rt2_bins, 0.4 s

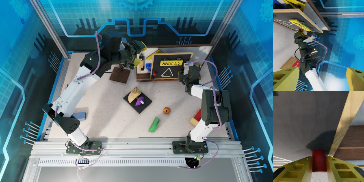R 465 -318 114, 85 1 -52, 2 -100 1, 18. L 342 -25 427, 49 -76 -42, 22 -35 91, 64. Camera -158 -4 961, 50 0 -87, -1 -100 -1

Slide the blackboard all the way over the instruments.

0 127 168 128 127 129 132 217 128 128 128 128 128 128 80
